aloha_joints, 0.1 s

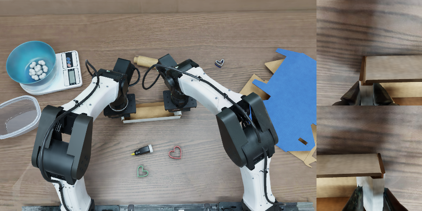R joints 32 124 91 -58 -1 27, 343 -44 31, -3 1 -100, 6 -100 -1, 17. L joints -17 114 73 -51 0 -21, 330 148 25, -2 0 -100, 7 -100 0, 8. Camera 26 22 900, 36 0 -93, -2 -100 -1
[-0.290, 1.986, 1.275, -0.887, 0.009, -0.367, 0.09, 0.565, 2.172, 1.585, -1.012, -0.010, 0.474, 0.19]

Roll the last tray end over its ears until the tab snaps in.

[-0.281, 1.978, 1.263, -0.873, 0.011, -0.348, 0.00, 0.562, 2.175, 1.581, -1.007, 0.009, 0.474, 0.13]
